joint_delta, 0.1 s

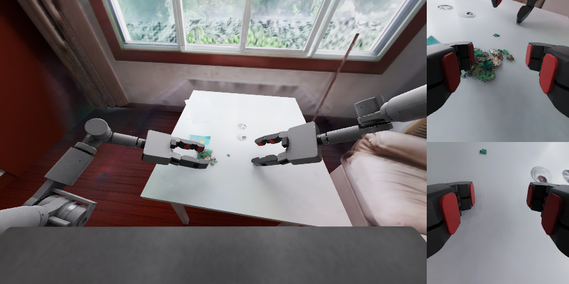R joints 17 68 85 67 -120 -53 35, 623 -241 37, 33 64 -69, 94 -29 18, 106. L joints -118 -79 111 -79 -77 73 57, 598 51 45, 11 -89 -45, -98 -18 11, 106. Torso joints 474. Base. Camera 139 -1 665, 67 0 -75, 0 -100 0

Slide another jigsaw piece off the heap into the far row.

R520511484508502494508500 L493500507504506504475500 B500500500
